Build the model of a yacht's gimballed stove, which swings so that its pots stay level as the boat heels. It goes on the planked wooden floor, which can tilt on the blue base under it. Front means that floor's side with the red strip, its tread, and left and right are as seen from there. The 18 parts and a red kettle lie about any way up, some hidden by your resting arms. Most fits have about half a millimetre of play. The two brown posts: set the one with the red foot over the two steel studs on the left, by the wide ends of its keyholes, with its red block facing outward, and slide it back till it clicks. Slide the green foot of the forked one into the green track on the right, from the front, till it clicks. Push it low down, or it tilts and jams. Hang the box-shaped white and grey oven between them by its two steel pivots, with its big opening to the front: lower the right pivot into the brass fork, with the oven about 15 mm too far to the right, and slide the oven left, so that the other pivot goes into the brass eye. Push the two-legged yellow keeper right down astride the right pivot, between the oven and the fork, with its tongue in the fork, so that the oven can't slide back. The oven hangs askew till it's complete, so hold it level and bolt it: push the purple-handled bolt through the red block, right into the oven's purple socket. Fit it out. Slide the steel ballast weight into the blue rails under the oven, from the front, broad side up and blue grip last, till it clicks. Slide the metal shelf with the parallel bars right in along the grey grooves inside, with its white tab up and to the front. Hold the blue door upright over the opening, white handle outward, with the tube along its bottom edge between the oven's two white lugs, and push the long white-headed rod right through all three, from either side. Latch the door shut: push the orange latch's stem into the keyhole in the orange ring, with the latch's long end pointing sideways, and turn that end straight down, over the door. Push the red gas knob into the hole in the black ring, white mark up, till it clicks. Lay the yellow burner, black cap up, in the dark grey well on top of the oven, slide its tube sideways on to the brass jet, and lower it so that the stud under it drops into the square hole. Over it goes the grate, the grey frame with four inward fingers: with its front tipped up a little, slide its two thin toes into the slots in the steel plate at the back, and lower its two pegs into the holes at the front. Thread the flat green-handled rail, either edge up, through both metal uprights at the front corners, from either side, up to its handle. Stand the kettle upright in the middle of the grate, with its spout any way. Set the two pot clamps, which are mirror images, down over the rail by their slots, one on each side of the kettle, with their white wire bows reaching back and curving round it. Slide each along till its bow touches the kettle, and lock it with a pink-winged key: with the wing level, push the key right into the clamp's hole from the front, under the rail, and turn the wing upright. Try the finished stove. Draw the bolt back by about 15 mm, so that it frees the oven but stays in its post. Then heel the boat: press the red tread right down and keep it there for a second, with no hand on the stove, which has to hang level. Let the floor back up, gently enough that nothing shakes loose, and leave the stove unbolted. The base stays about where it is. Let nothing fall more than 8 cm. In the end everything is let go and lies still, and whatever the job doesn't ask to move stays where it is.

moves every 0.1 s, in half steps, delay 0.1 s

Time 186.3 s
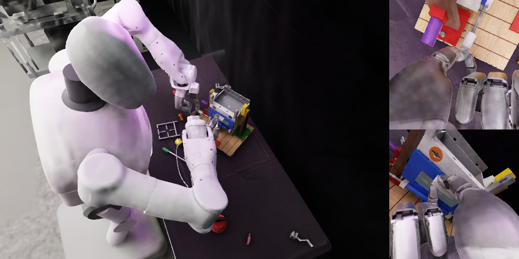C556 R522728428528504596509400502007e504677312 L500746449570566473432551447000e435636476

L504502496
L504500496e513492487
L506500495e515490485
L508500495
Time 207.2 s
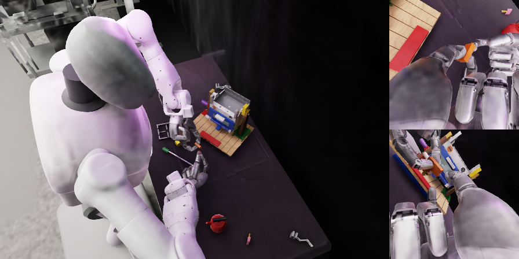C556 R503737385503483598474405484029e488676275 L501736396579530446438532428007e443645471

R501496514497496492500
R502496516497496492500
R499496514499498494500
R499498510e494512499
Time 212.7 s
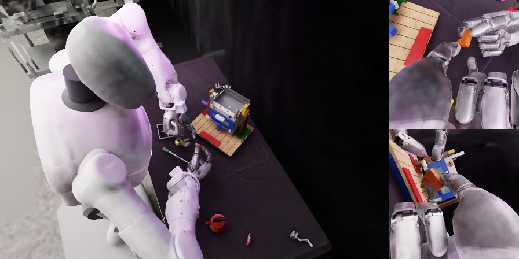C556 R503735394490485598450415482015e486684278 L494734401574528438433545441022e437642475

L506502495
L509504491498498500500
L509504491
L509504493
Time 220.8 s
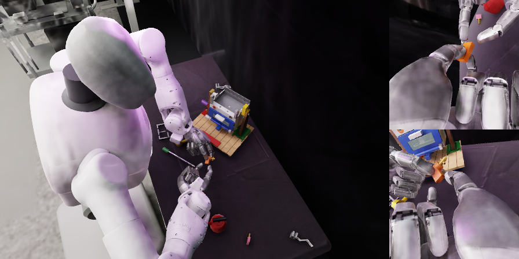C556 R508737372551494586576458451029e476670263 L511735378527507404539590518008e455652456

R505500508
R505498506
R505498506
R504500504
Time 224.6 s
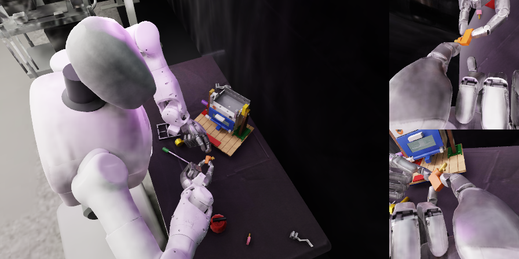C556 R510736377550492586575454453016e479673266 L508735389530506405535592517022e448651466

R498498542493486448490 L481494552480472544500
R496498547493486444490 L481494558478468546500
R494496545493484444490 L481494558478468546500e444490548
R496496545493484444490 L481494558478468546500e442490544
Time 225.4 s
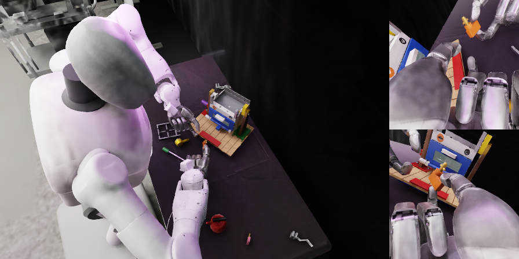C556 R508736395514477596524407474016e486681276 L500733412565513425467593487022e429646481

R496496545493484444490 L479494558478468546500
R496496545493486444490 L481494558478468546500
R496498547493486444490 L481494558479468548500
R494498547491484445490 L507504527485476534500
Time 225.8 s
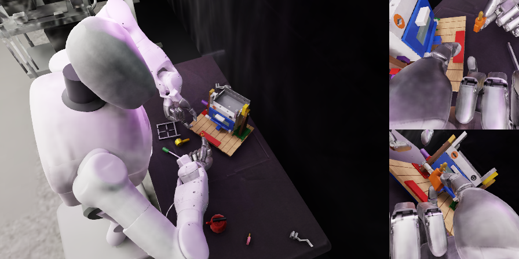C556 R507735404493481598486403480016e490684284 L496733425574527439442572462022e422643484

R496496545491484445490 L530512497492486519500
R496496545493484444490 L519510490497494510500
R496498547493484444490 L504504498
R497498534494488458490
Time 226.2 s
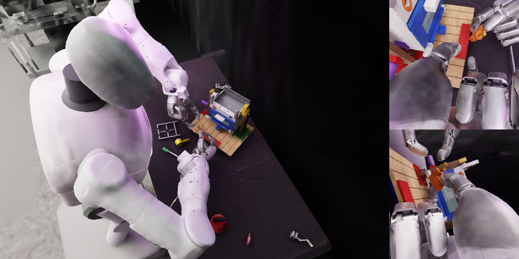C556 R506735414476494597449416482015e495685292 L499734426576534444437562453022e424643484

R498498522496492474490
R499498510499498488490
hold
hold
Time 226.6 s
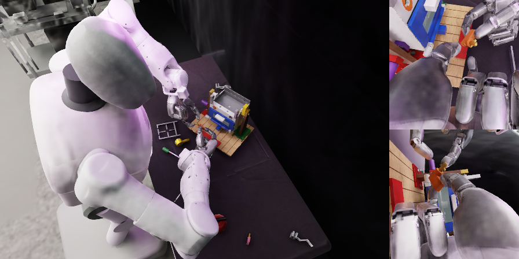C556 R506735418471501596437425482015e497685297 L499734426576534444437562453022e424643483

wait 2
L506502495
L511504491500502498500
L511504491
L509504491
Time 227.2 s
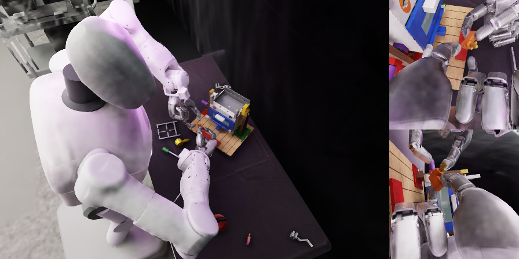C556 R506735418471501596437425482015e497685297 L500735425576533444438562453022e425643483

L507502493
L507502493
L507502493
L507504493
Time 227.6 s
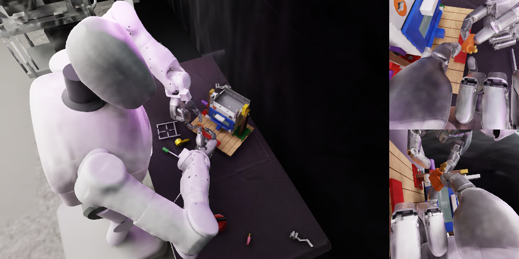C556 R506735418471501596437425482015e497685297 L502735424575533443437563453022e427644482

L508502495
L506502495
L506502495
L506502495
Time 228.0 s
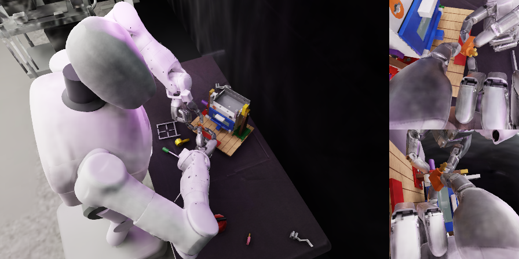C556 R506735418471501596437425482015e497685297 L503736423575533443437563453022e429645481

L504502498
L504502498500500500492
L506500495500500500492
L505500493
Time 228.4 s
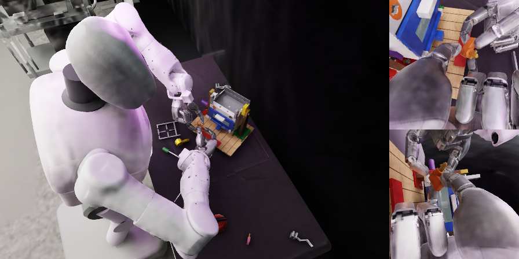C556 R506735418471501596437425482015e497685297 L504737422575533443437563453019e430645481

L506502495
L506504495
L506504495
L504502498
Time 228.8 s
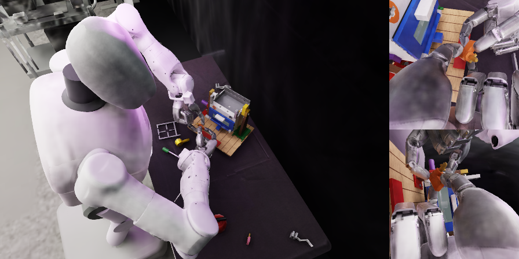C556 R506735418471501596437425482015e497685297 L505737421575533443437563453016e431646480

hold
hold
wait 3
L500500498500500500484
L500500498500500500484
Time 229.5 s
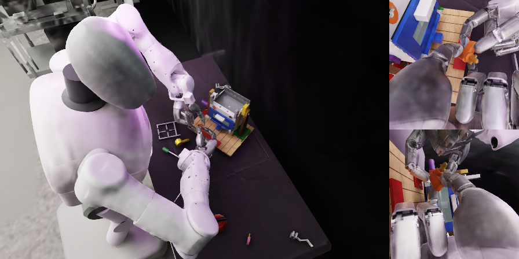C556 R505734418471501596437425481015e497685297 L506737421576533444438563453008e431646480

L500500500500502500495
L500500500500502500495
L500500498500500500495e494506505
Le494506505
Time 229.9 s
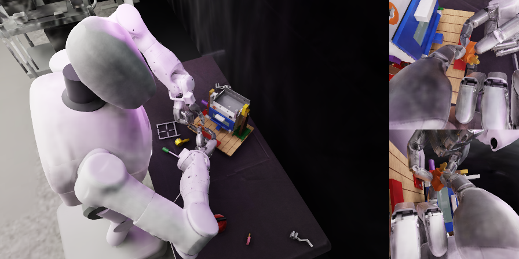C556 R506735418471501596437425482015e497685297 L506737421575533443437563454008e431646480

hold
hold
hold
hold
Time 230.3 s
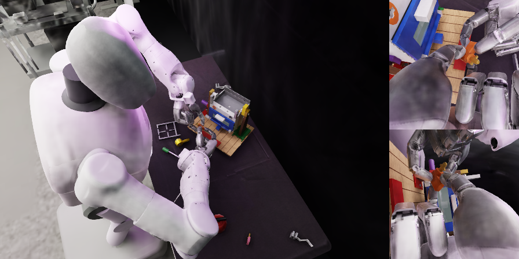C556 R506735418471501596437425482015e497685297 L506737421575533444438563454008e431647480

R500500498500500500520
R502500498500500500520
R506500481500500500513
R510500463
R514500454
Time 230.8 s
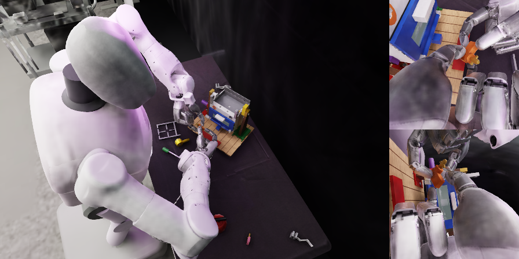C556 R507735415471501596437425482029e496684295 L505737421575533443437562453008e431647480

R514500454
R508500475
R501500494
hold
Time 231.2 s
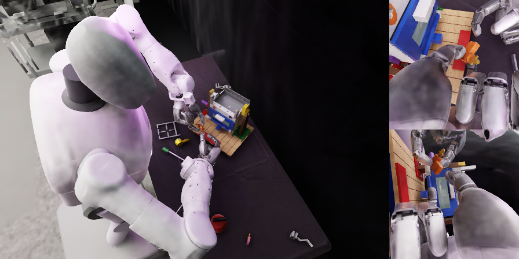C556 R509735408472501596437425482029e495681289 L506737421575533443437563454008e431647480

hold
R498500484497494508507 L500500498505506493495
R499502470492490519507 L499498494511512487495
R502506441486484538509 L499498486518524474495
R500508420481478552507 L496498480525534463495
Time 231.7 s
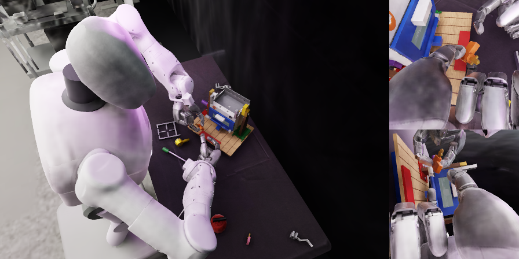C556 R508735404466501594447417482036e495678286 L505737420574531440440570462008e431646480

R503508411479478554507 L496498478528538461495
R504508413481478554500 L498496478528538461495
R490504457486484540500 L498496478528536461495
R476502500490490525500 L498498478528536461495
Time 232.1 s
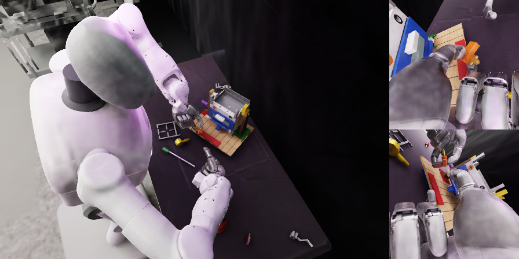C556 R508737387451498587485402489043e492671278 L505737416563525427457590494008e434644478

R481500510495494513500 L496498478528536461495
R496500502 L496498478528536461495
L498498478528538461495
L498498478528538461495
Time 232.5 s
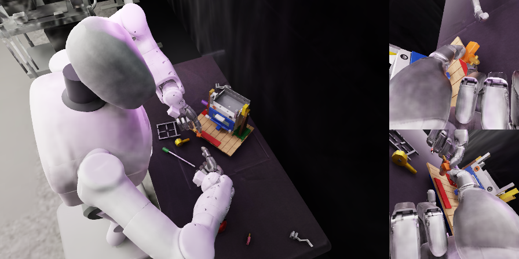C556 R505737388448497585494401492044e493671279 L504736412549526417488597523008e437642475

L496498478528536461495e515498489
L496498480528536461495e515500489
L496500480529536463495
L496498478529536463495
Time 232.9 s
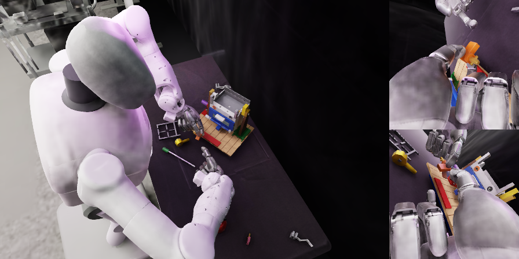C556 R505737388448497585494401492044e493671279 L504736407534532412525587542008e441641472

L496498478528538461495
L496498480528538461495
L498498480528536461495
L498500480530536461495e511506489
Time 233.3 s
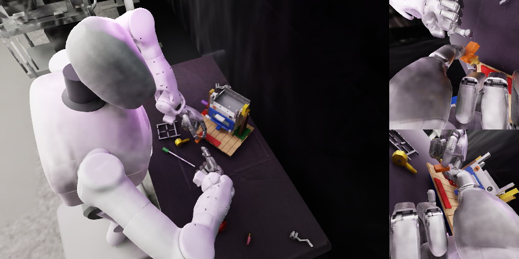C556 R505737388448497585494401492044e493671279 L503735403520544412561565546008e446639467

L498500480530536461495e508510495
Re507492505 L498500482528534461495
Re507490505 L496498480528536461495
L496498480529538463495
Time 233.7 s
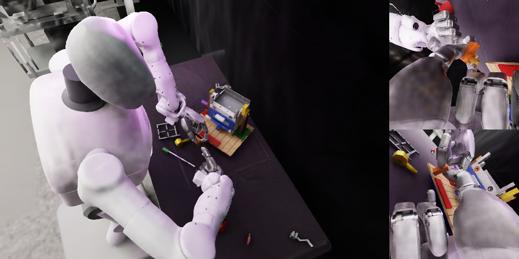C556 R505737388448497585494400492044e494670280 L502735399513558419587532537008e449640464

L498500480529538463495e511500487
L498500480530536461495e507504491
L499500488521524470495
L499498490512518481495
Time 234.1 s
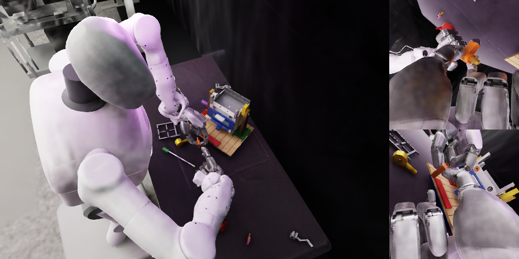C556 R505737388448497585494400492044e494670280 L501735395511571430599501516008e452639459

L499498494507510491495
Le497502506
Le493506511
hold
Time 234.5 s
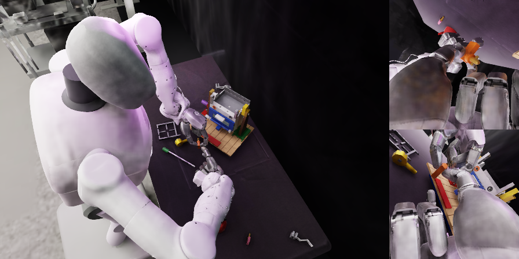C556 R505737388448497585494401492044e494670280 L501735394511573433599493509008e453638458

hold
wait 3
R495500507
R491500511500502502500
R491502511
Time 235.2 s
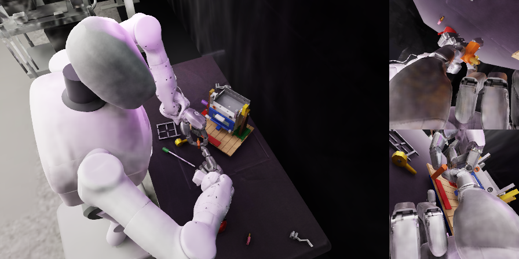C556 R505737389448496586494401492044e494670280 L501735394511573433599494509008e453639458

R493502511500502500500
R495500509
R495500509
R495500509
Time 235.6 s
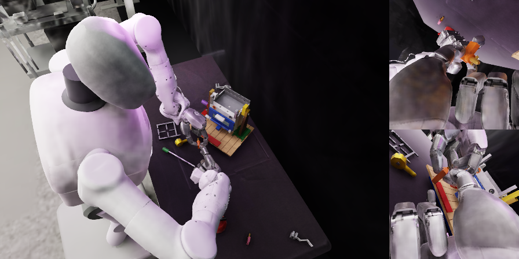C556 R503737391449496586494400492044e495670281 L501735394511573433599494509008e453639458

R495500509500502500500
R497500506
R497500506
R497500506
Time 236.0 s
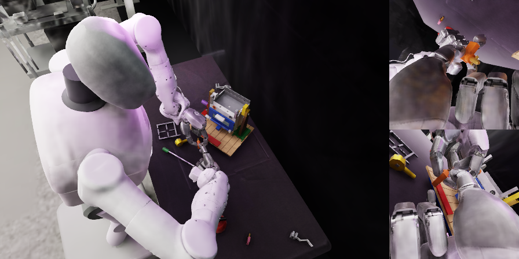C556 R502737392450496586494401492044e495671282 L501735394511573433599494509008e453639458

R497500506
R498500504
R498502504500502500493
R497502506500502500493
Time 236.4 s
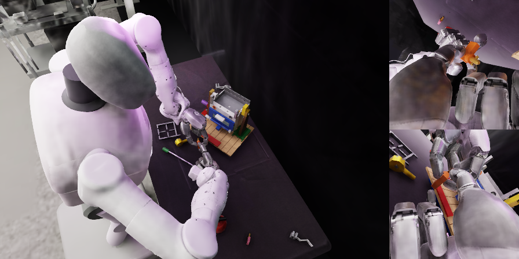C556 R502737393450496587494401492043e495671282 L501735394511573433599494509008e453639458

R495500507
R497500506
R497500506
R497500506
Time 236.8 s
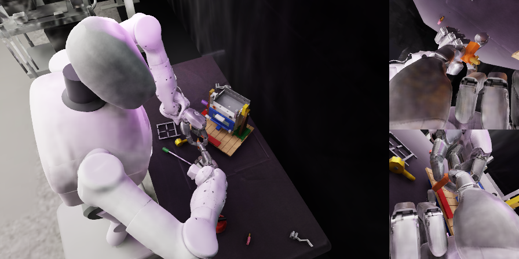C556 R501737395450496587494401492040e495671283 L501735394511573433599494509008e453639458

R498500504
hold
hold
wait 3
R500500500500500500480
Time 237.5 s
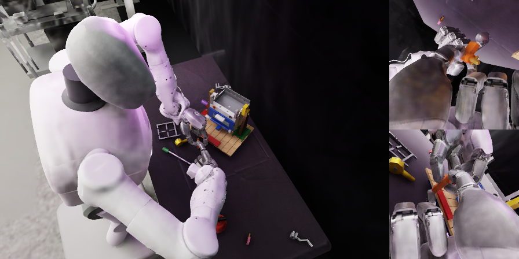C556 R501737395451496587494401492040e496672283 L501735394511573433599494509008e453639458

R500500500500500500480
R500502500500500500491
R500502500500500500491
R500500500500500500491
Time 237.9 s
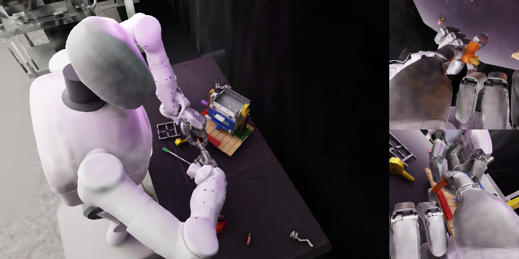C556 R501737396451496587494401492030e496672283 L501735394511573433599494509008e453639458

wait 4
L500500502500500500519
L500498502500500500519
L497486514500500500513
L495474527e466488541
L495466533e457486550
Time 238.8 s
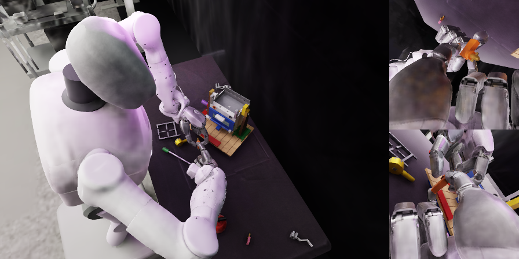C556 R501737396451496587494401492030e496672283 L501733396511573433599494509021e451637460

L497466534
L500480520
L501494506
hold
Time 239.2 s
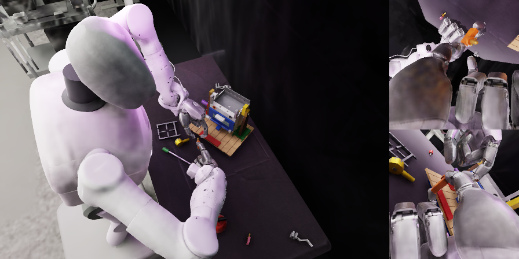C556 R501737396451496587494401492030e496672283 L500728401511573433599494510021e445634467

hold
R501496506503502510490 L503484506501496506508
R503494512506504520490 L509468513503492510508
R504488524509510535490 L521438526506486518518
R505482534513516551490 L527414534508480523514
